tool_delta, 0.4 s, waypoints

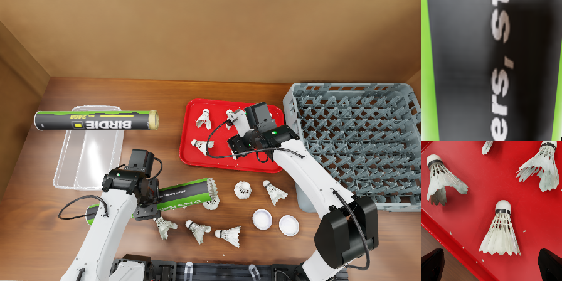R 107 747 337, -28 88 38, 81 0 59, 73. L -170 768 130, 5 100 -1, -16 2 99, 67. Camera 891, 1 91 41, 100 -1 0

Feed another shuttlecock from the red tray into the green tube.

R475511531496494507501 L500500500500500500459
